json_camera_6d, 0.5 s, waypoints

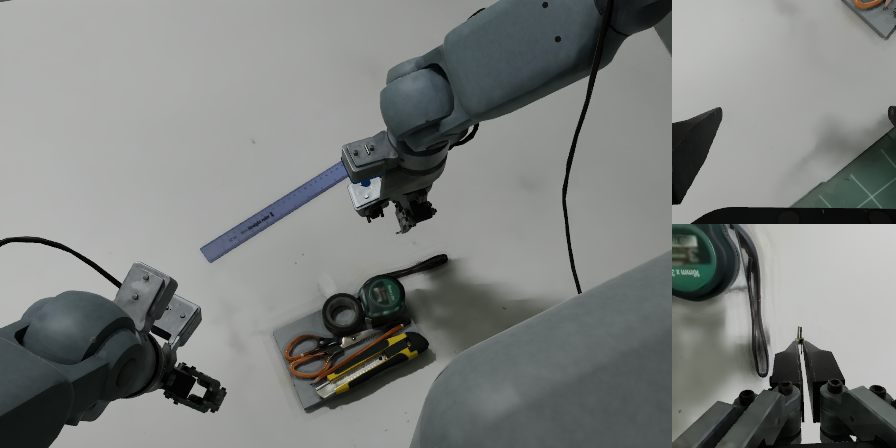R 97 5 1188, 1 47 88, -34 -83 44, 5. L -180 180 982, 12 26 96, 89 39 -21, 101. Camera 1124, 0 -47 -88
{"right": {"position": [0.097, 0.005, 1.188], "rotation": [-0.939, 0.308, -0.156, -0.345, -0.829, 0.440], "gripper": 0.005}, "left": {"position": [-0.180, 0.180, 0.982], "rotation": [0.434, -0.882, 0.182, 0.893, 0.395, -0.215], "gripper": 0.101}}

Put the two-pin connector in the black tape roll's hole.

{"right": {"position": [0.022, 0.091, 1.145], "rotation": [-0.937, 0.307, -0.166, -0.349, -0.824, 0.446], "gripper": 0.000}, "left": {"position": [-0.180, 0.180, 0.982], "rotation": [0.435, -0.882, 0.181, 0.893, 0.396, -0.215], "gripper": 0.101}}
